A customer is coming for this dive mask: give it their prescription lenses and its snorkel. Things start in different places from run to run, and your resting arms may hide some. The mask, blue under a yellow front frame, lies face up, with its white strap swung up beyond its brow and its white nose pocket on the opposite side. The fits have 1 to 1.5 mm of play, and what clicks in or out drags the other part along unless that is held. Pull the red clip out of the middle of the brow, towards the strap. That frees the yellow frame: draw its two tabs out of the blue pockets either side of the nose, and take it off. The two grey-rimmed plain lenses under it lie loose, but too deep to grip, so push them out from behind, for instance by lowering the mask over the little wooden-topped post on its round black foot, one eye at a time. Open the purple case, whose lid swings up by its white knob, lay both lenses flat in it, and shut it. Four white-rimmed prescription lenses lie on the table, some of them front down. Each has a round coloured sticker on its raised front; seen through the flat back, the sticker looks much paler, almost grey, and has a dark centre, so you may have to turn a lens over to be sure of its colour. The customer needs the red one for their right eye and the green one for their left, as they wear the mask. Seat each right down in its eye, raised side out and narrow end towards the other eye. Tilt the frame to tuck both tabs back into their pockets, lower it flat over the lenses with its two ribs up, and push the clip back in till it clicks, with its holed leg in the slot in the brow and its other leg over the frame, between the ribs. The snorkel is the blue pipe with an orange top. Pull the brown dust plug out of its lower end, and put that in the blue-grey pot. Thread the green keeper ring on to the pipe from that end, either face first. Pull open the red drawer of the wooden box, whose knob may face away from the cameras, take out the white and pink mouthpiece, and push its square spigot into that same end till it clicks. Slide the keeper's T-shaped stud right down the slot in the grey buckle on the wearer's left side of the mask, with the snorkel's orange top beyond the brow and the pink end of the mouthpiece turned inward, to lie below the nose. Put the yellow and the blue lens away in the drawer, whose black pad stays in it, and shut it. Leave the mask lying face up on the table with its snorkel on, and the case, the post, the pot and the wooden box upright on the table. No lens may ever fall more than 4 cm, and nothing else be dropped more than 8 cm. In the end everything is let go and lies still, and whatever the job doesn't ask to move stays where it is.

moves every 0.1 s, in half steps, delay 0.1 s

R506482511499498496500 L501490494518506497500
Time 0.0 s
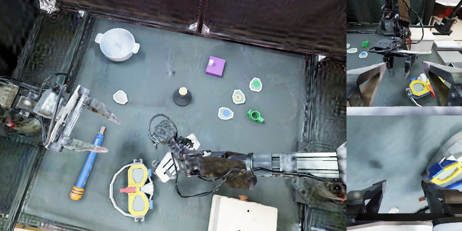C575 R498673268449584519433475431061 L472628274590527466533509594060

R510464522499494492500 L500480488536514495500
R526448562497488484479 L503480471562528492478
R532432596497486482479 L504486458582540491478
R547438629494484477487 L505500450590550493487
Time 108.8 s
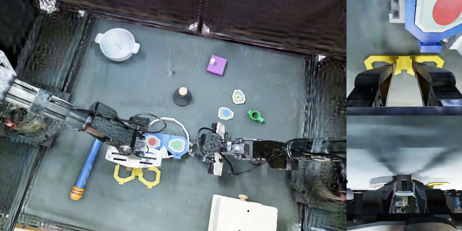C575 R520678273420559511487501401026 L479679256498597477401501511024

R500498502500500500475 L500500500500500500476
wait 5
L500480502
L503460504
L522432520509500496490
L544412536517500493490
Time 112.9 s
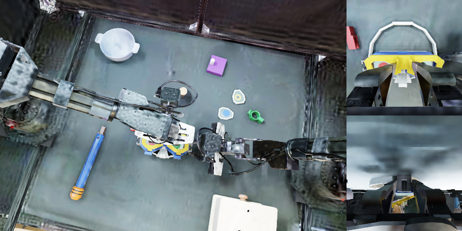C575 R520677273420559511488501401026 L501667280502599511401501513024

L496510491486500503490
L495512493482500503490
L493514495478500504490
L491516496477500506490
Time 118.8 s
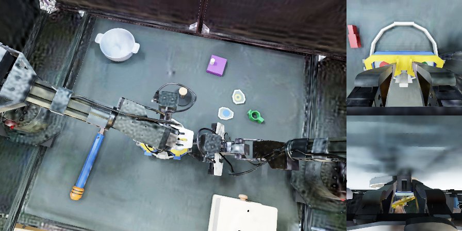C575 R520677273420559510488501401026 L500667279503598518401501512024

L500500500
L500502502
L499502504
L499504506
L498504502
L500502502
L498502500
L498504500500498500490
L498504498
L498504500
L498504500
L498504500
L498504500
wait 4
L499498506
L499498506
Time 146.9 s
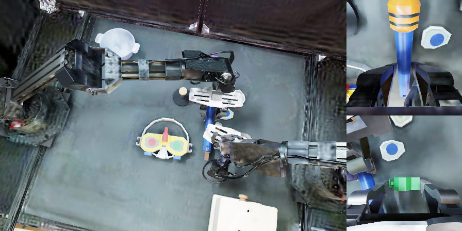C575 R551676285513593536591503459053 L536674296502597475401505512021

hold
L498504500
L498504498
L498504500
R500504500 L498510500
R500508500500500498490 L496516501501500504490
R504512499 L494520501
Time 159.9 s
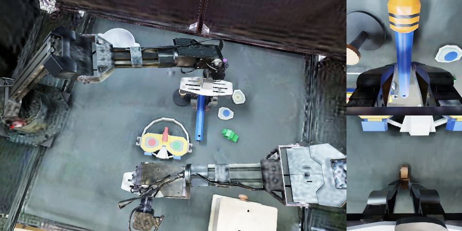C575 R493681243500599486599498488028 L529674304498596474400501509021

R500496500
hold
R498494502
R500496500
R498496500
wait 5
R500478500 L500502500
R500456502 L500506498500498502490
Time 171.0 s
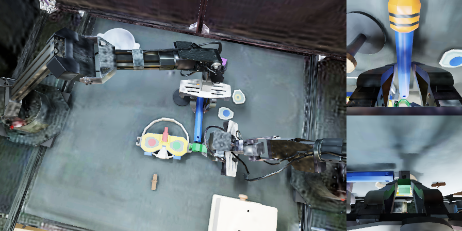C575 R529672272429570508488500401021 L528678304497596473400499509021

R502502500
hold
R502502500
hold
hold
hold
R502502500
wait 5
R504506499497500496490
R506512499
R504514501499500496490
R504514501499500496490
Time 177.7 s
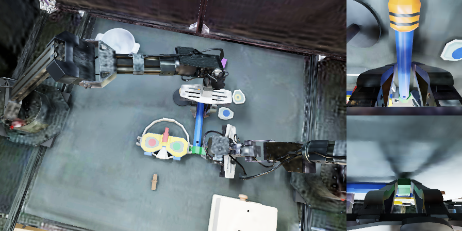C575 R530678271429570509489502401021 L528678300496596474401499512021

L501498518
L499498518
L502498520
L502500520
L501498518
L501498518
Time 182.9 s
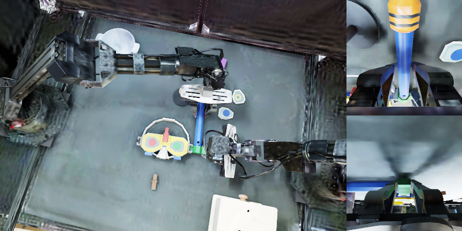C575 R530678271429570509489502401021 L529679300497596474401500511021

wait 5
L500498500
L500498502
L502496502
hold
L503498504
L503498516500498498490
L504498520
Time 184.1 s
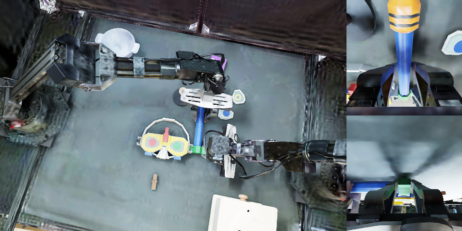C575 R530678271429570509489502401021 L528679297496596473401500513021

L503498516500498498490
L503498514
L503498514502500498490
L503498514
L503498514
L503498516
L503498516
L503498518
L501498516
L503498516
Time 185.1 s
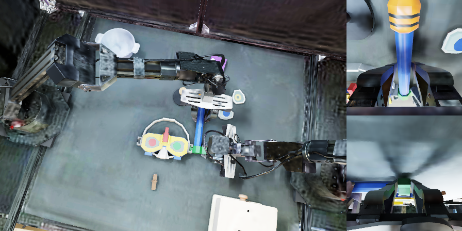C575 R530678271429570509489502401021 L529679296496596473401500514021

L503498514
L501498514
L502498510
L500498508
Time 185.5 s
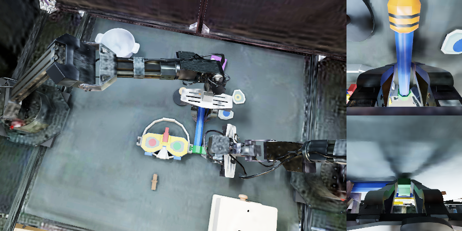C575 R530678272429570509489502401021 L529679297497596473401500514021

L501498504
hold
hold
hold
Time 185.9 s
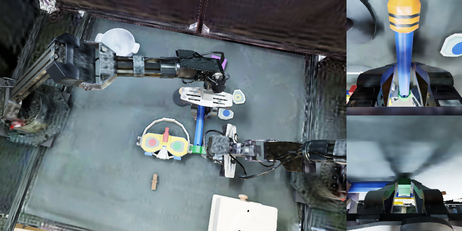C575 R530678272429570509489502401021 L529678298497596473401501513021

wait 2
L499498492
L497498484
L496500478
L495500472
L496500466
L495500462
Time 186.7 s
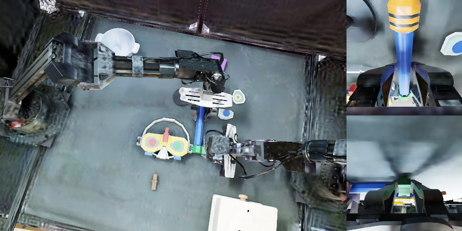C575 R530678272429570509489502401021 L529678296498596474401501513021

L494502471
L496502480
L495502487
L498502488
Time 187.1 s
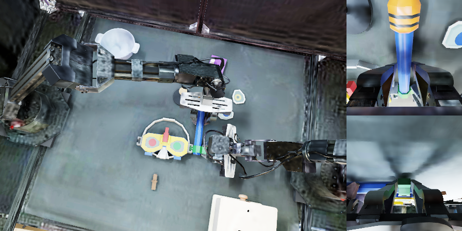C575 R530678272429570509489502401021 L528678294498596474401501513021

L496502489
L496502491
L499502492
L499502492
L499502494
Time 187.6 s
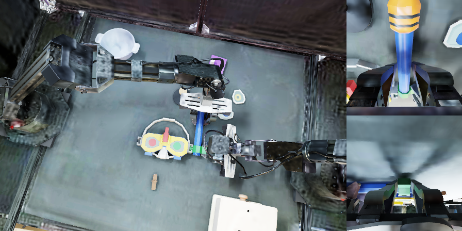C575 R530678272429570509489502401021 L528678293497596474401501513021

hold
hold
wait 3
R498500500500498502518
R500502500500500500518
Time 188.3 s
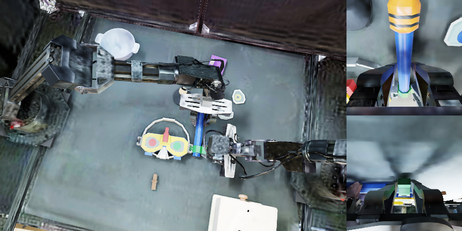C575 R530678271429570509489502401023 L528678293497596473401501513021

R500500500498500500515
hold
R516482499
R534466498
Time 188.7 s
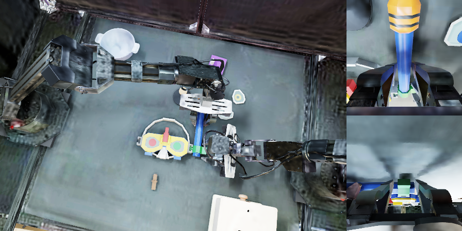C575 R531679271430570508489501401037 L528678293497596473401501513021

R551444490512492500500
R561432486526482497500
R559442477542466488500
R549456468554452482500
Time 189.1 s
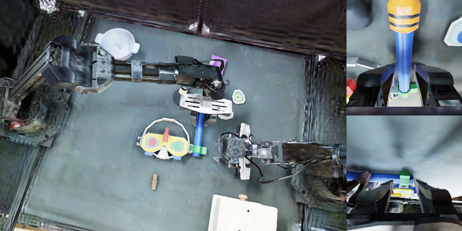C575 R541669270431571512499515401037 L528678293497596473401501513021

R542468462550444476511 L499500494
R537476460544444473511 L498500488
R532484467532450474506 L497500484
R519486470513464483500 L499498486
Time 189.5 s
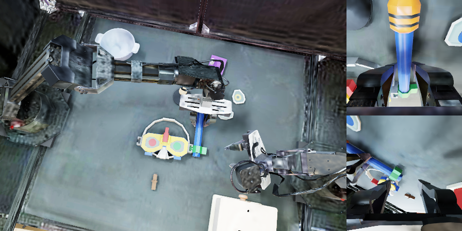C575 R549666264440579511539541418047 L528679292497596473401501513021

R512480467505464485500 L499498484
R514480465505452483500 L499498484
R517480462503442481500 L497498482
R519484460493440487500 L497498482
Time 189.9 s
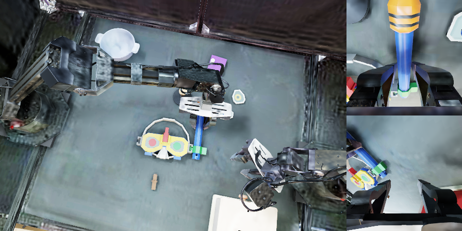C575 R554664257449586497568538438047 L528679290497596473401500513021

R516484458488440490500 L498496480
R514486457477442498500 L499500486
R512490455472442503500 L500502492
R509494453462446513500
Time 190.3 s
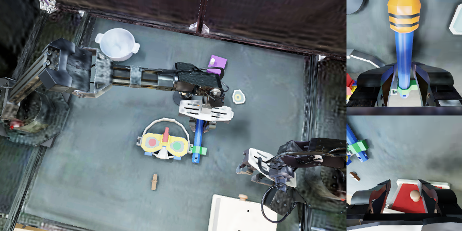C575 R558663251457587474588532464047 L527679288497596474401500513021

R507496450455450519500
R501502453455464519500
R499510453458476514500
R498508468473488507500
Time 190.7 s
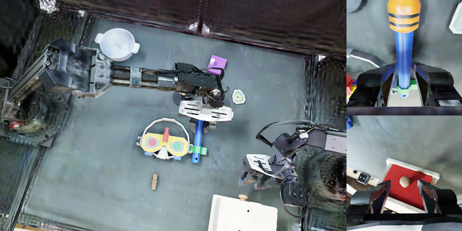C575 R559664242461570441591538485047 L527679287497596474401500513021

R499502484484496501500
R500500492492500500500
R501500494
R501498496
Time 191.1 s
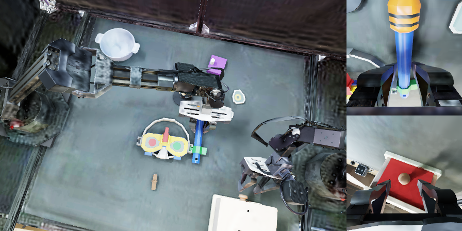C575 R559664240461566436591539484047 L527679287497596473401500513021

R503500495
hold
hold
hold
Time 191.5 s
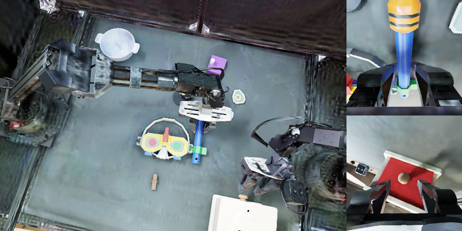C575 R559664240461566436591538484047 L527679287497596473401500513021

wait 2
R497506494
R491512487
R488516482
R490518478
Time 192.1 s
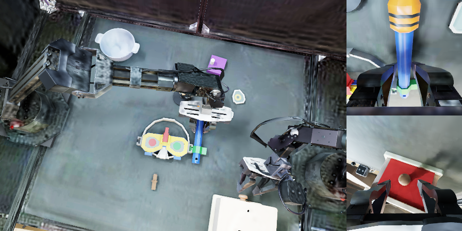C575 R558665239460565436591538482047 L527679287497596473401500513021

R490520478
R490520478
R493512483
R496504491
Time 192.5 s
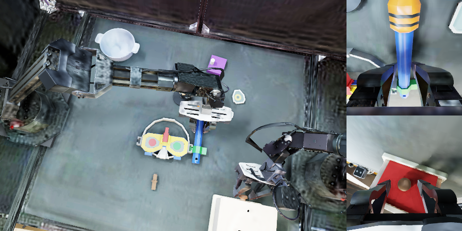C575 R557668236460565436591538482047 L527679287497596473401500513021

R499502496
R499500496
R501500496
R501500496
hold
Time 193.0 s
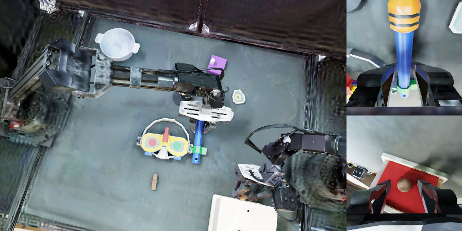C575 R556669236460565436591538482047 L527679287497596473401500513021

hold
hold
hold
R498498500500500500460
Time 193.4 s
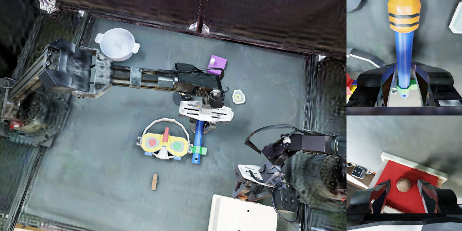C575 R556669235461566435591538483047 L527679287497596473401500513021

R500500500500500500460
R500500500500500500466
R500500500500500500478
R498500500500500500478
